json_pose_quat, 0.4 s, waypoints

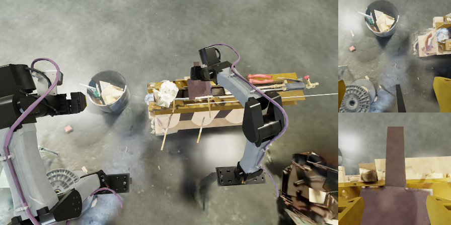R 480 -171 74, 48 5 -87, -2 -100 -7, 65. L 272 344 304, 47 -1 -88, 1 -100 2, 93. Camera 19 17 866, 32 -2 -95, -6 -100 0
{"right": {"position": [0.480, -0.171, 0.074], "rotation": [0.031, -0.968, 0.017, -0.250], "gripper": 0.065}, "left": {"position": [0.272, 0.344, 0.304], "rotation": [0.006, 0.970, 0.008, 0.241], "gripper": 0.093}}

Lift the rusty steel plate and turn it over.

{"right": {"position": [0.510, -0.167, 0.026], "rotation": [0.036, -0.967, 0.015, -0.251], "gripper": 0.066}, "left": {"position": [0.271, 0.344, 0.304]}}
